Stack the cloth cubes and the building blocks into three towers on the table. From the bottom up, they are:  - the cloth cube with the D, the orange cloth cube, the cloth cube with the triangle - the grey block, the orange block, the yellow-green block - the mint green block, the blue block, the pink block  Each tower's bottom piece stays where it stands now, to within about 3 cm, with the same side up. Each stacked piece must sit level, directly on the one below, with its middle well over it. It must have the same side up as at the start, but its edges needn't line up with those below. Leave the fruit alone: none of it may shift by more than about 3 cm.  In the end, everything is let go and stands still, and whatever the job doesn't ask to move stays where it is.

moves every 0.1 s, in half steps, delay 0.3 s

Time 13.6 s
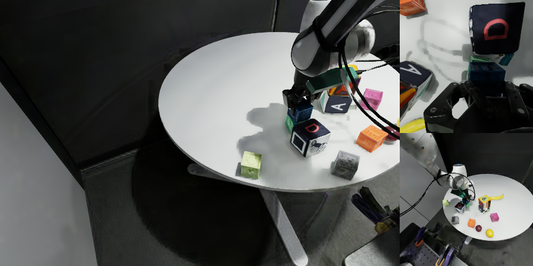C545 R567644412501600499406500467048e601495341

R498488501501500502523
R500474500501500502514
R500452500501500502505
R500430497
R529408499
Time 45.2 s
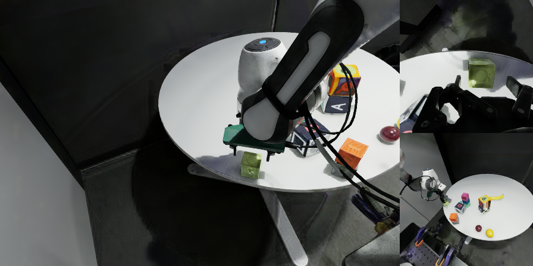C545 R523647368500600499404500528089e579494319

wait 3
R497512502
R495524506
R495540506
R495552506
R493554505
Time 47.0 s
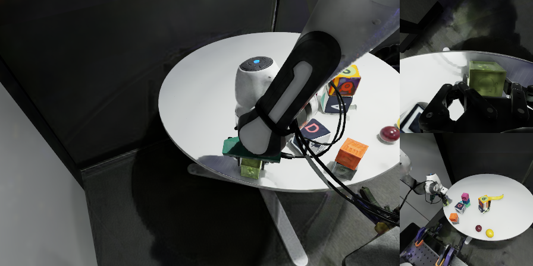C545 R524658369503600499404503528056e575503321

R494502502502500506460
R494502502502500506460
R494502502
R494502502
R494502502
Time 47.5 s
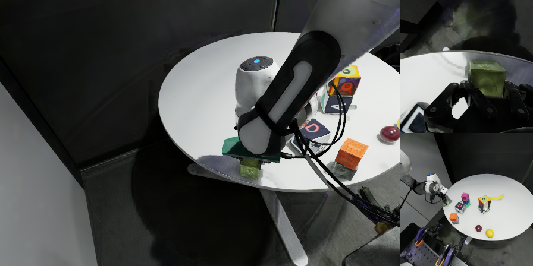C545 R523658369502600499404503528049e576502320

R494502502
R496484501
R499466498
R508440497
R518416495
R556398490
R593388486
R611398481
R612408478
R604420478
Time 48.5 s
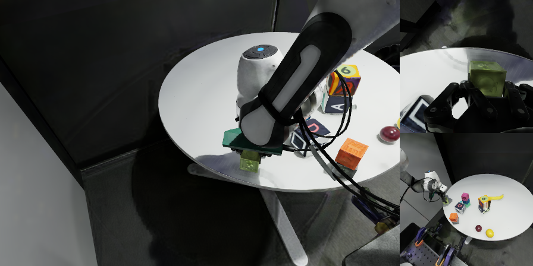C545 R526649370501600501404501529049e579495319

R597426479
R593430479
R591432480
R592432482
R592434482
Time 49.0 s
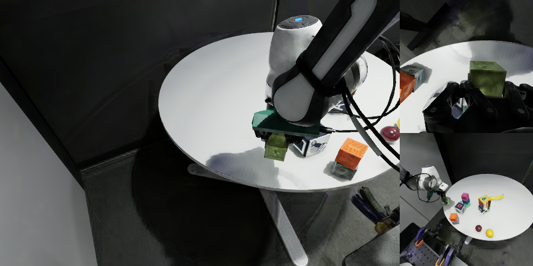C545 R543637369501600499404502529049e589481317

R593436484
R595440482
R596446484
R597452486
R597460486
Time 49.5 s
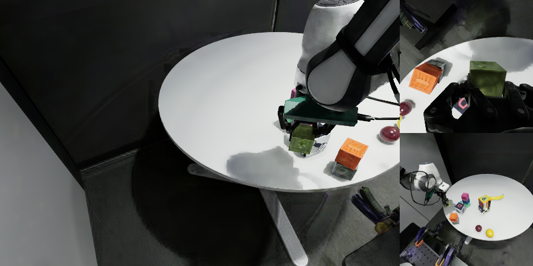C545 R558629368501600499404502529049e599472315

R597466486
R596474487
R588480487
R570482488
R556488490
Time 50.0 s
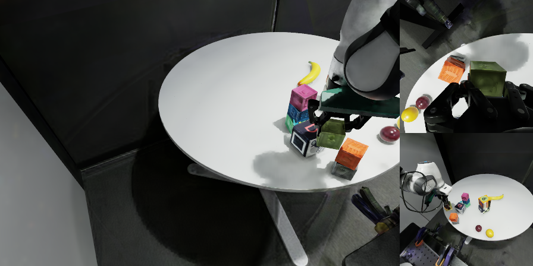C545 R575626367501600498404502530049e607466314

R543490492
R536494492
R530494494
R524492493
R517492496
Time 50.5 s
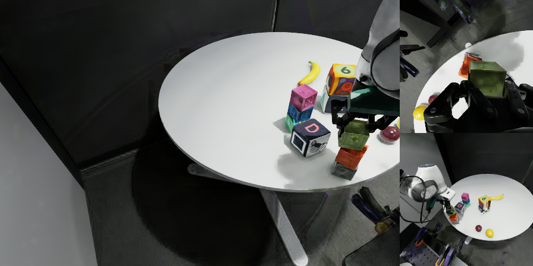C545 R587626366502600498404502529049e611465314

R509490496
R503488498
R500488497
R500488497
R500494497
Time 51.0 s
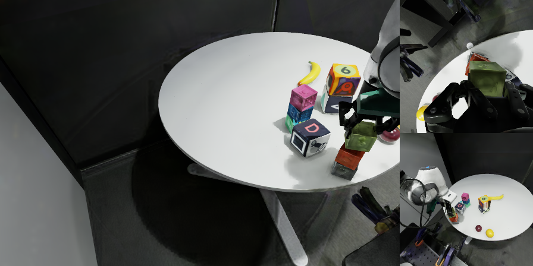C545 R590627365502600498404502529049e613465315

R503500498
R503506498
R502508499
R500508500
R500506500
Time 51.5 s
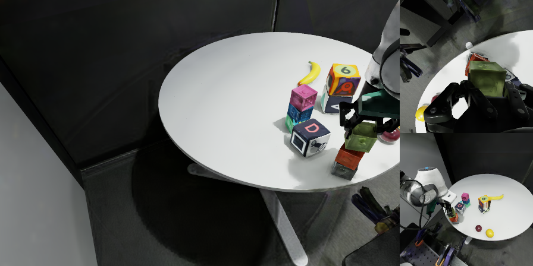C545 R590628365500600499404500528049e613465316

R498506501
R501506502
R501506502
R501506502
R501504502
hold
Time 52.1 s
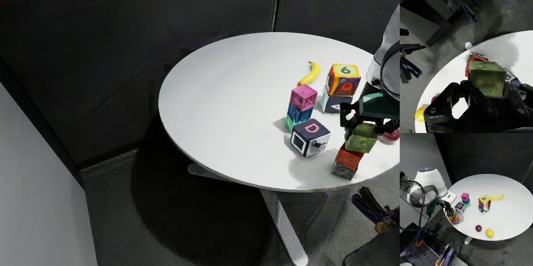C545 R590628365500600500404500528049e613465316

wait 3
R500506503
R500514503
R500518503
R500520503
R500516503
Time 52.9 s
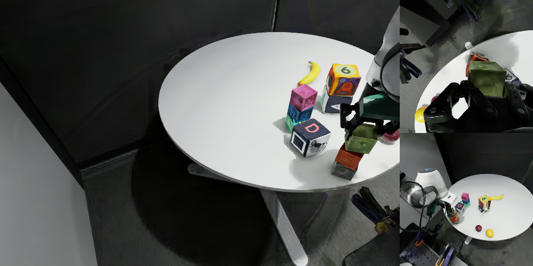C545 R590629365500600500404500528049e613466317

R498512504
R498506504499500498540
R496502505500500500540
R498498504500500500540
R498494504500500500532
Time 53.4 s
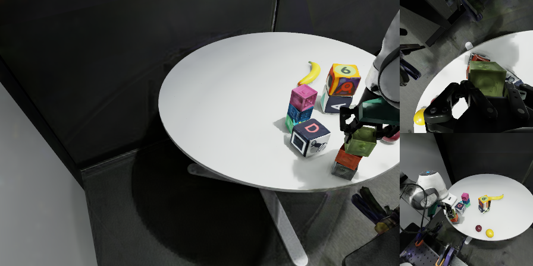C545 R590631364500600500404500528049e612467319

R498482501499500498523
R500468500499500498514
R502446499499500498505
R501424494
R505406514
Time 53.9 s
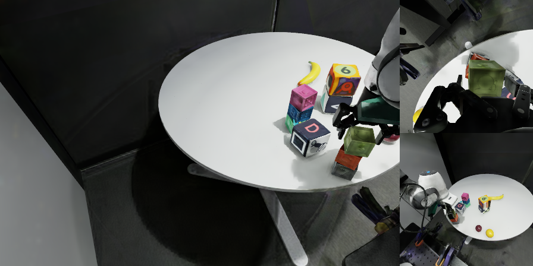C545 R590631366500600501404499528088e613466318

R511396534497498500500
R518410551
R522430563
R525452570496498498500
R527470577497494495500
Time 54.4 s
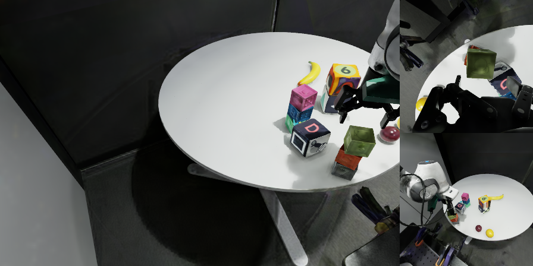C545 R591618372499600501404499527088e617462312

R529480580497494495500
R530488584497494495500
R528498585494494495500
R527504588494494495500
R526508589494494495500
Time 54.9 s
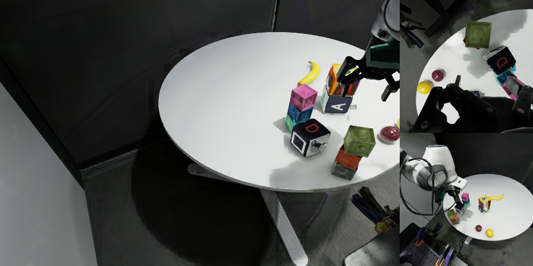C545 R594611387498600502403497526088e621461312

R524512590495496496500
R523516589495496496500
R522518587495496496500
R520520588493496497500
R517522588493496497500
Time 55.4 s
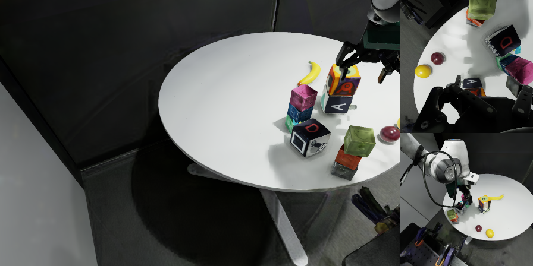C545 R599611403499600502403498523088e620465320

R516526589494496499500
R516530589494496499500
R515532585494496499500
R513534579494496499500
R508528560494496499500
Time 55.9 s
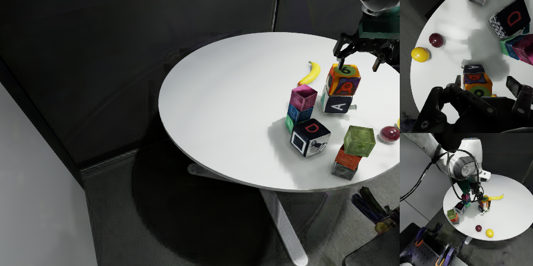C545 R604613420499600502402499521088e619472330

R505526550494498499500
R503524539494498499500
R501520533494498499500
R502518528494498499500
R502516523494498499500
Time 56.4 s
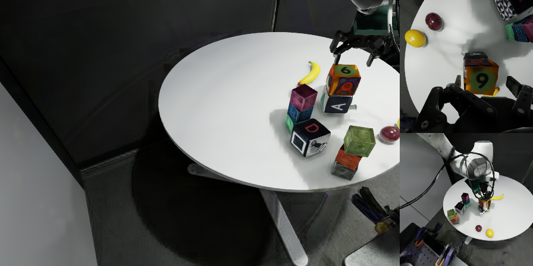C545 R606618432499600502402499519088e619480338

R500512514494498499500
R500510507494500499500
R498506501494500499500
R498504497494500499500
R498504494494500499500
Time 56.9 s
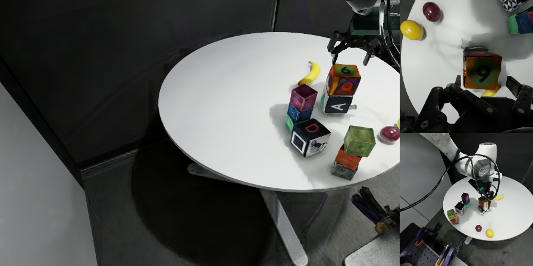C545 R607620436499600502402499518088e619484341

R498510494494500499500
R499514496
R499520498
R502518499
R500512500
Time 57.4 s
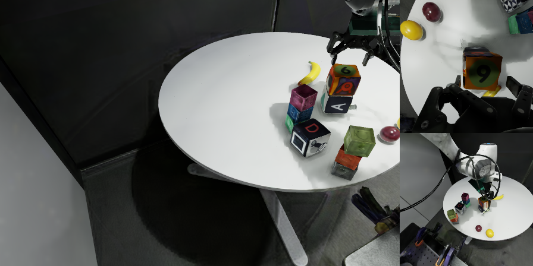C545 R607621436500600501402499518088e619485342

R501506502
hold
hold
hold
hold
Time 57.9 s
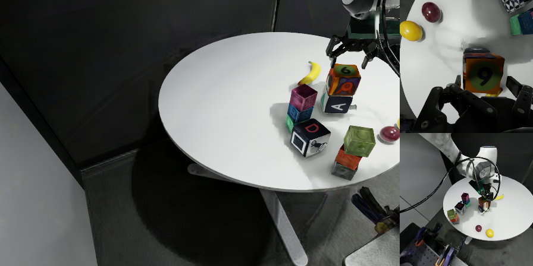C545 R607623436500600500402500518088e618486343

hold
R500504500
R500508503
R500512503
R500518503
R500526503
R500532503
R501536504
R500538507
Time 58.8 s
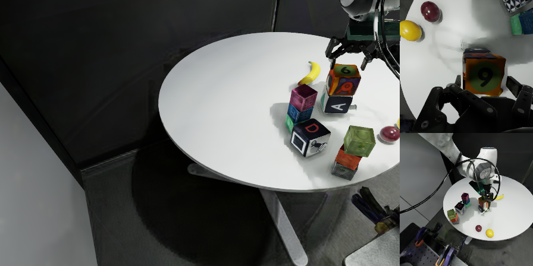C545 R607625436500600499402500518088e618488344

R501532509
R500526510
R500514510504498499460
R500506510504498499460
R499500508504498499460
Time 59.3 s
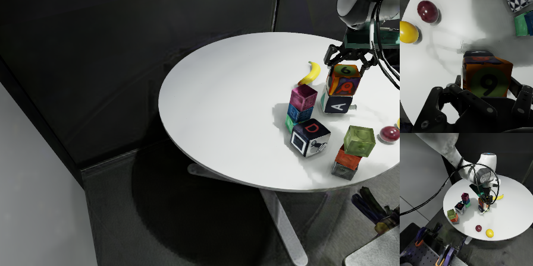C545 R607631435500600498402500519088e618491346

R500500507504498499460
R499500506504498499460
R501502504504498499460
R501502502503498500460
hold
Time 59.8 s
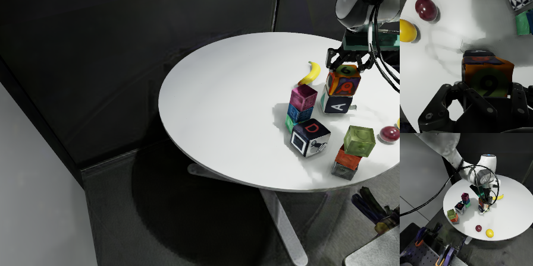C545 R607632436500600499402500518068e618492347

hold
R502500496
R502500496
R501484494
R501468494
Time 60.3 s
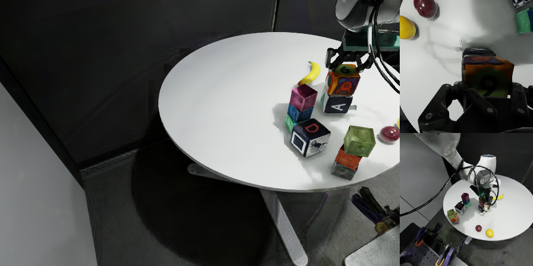C545 R607632437500600500402500517068e618492347

R496442481500492500490
R493420466500484500490
R483396434499470498490
R476382402498460497490
R472390390496458498490
R473404385496462498490
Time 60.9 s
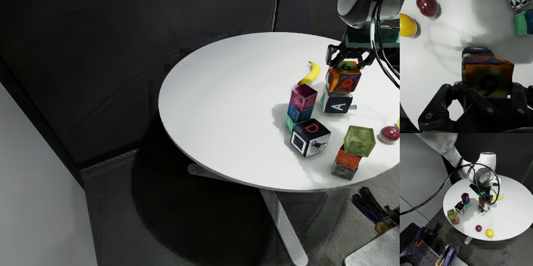C545 R606626436499600501401499511068e619487343

R477422390496464498490
R479436393497466495490
R477446397498466497490
R472452400499468496490
R468460405500470497490
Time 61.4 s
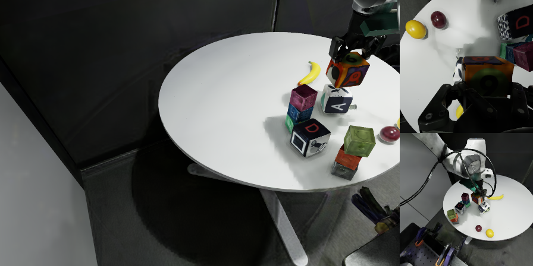C545 R599612420499600500401499486068e621473331

R463466409502472496490
R458480415503480498490
R456488419503488498490
R451502429
R448512436
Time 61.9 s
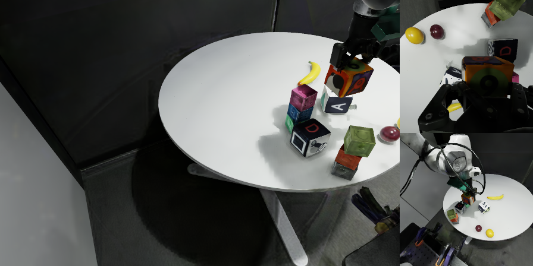C545 R591608404499600499405499468068e621466322

R444526451
R442534462
R444548478502506496490
R448554492502506496490
R460548501500506497490
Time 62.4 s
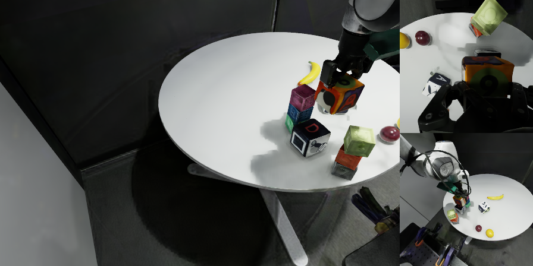C545 R580612391499600499407498464068e618465319

R469546512500506497490
R474540518502506496490
R478536520503506498490
R478530518503504498490
R480526517
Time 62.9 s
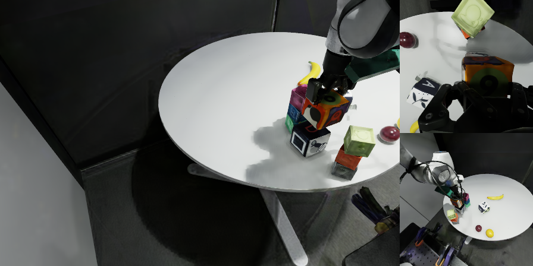C545 R574621388499600499407499464068e613469323

R483518514
R486510515500506497490
R489504512500506497490
R490502514502506496490
R491500511502506496490
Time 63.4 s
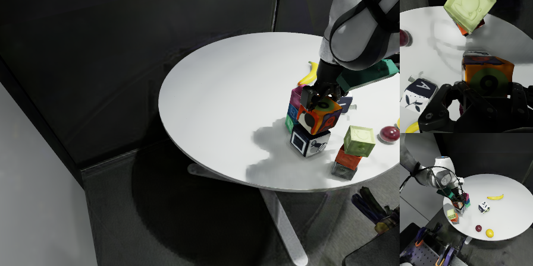C545 R572626389499600499407498464068e611473326

R492506510502504496490
R492510510
R494516512
R494516512
R494510512
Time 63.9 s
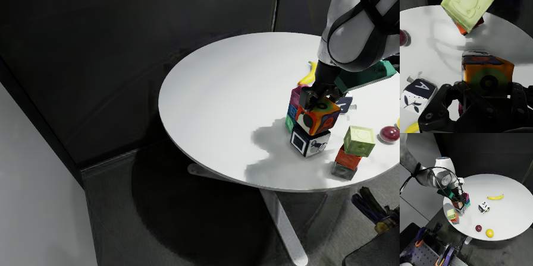C545 R571627389499600499407499464068e610474327

R494506512
R494500512
R494498512
R494498512
R495500511
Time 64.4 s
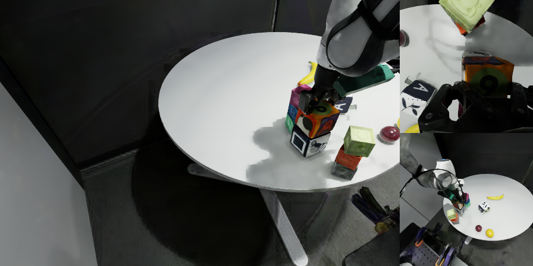C545 R571629389499600499407499464068e609475328

R500500507
R502502503
R504500502
hold
hold
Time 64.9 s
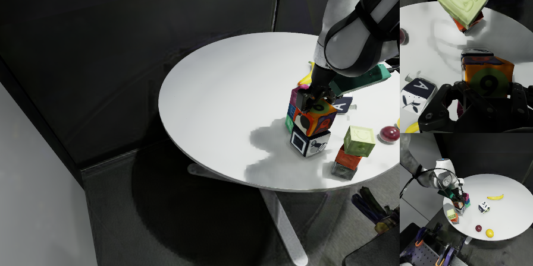C545 R570629391500600501406500466068e608475328

R502498496
R502498496
R500498497
hold
hold
